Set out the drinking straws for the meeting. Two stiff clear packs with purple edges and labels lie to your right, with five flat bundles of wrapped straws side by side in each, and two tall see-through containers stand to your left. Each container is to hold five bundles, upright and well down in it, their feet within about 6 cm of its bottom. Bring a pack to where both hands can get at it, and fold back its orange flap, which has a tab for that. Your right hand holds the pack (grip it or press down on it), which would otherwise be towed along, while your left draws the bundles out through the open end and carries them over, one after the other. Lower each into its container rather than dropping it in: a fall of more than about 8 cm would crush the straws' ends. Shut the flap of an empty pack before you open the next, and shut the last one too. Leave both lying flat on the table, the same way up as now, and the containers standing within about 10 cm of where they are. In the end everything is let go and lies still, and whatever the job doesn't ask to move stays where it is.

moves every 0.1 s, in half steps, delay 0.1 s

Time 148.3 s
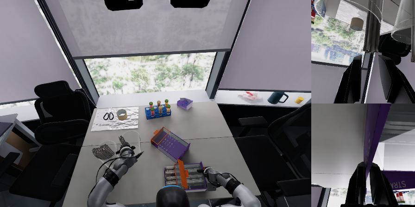C546 R566740330497589546400500495004e588678275 L447697355468557576416519450020e437667281

R506500500 L564544458475480466500
R506500500 L564550455473478465500
R506500500 L541536468483484475500
R506500500 L541536468483482475500e509506522
R506500500 L548540464480480472500
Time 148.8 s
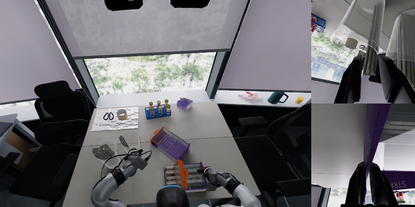C546 R566740330497589546400500495004e588678275 L458705347472573562428526436020e440666286

R506500500 L540530472483486478500
R506500500 L544526471484486477500
R506500500 L547536465480482472500
R506500500 L538532471483484478500
R506500500 L541532468483482478500
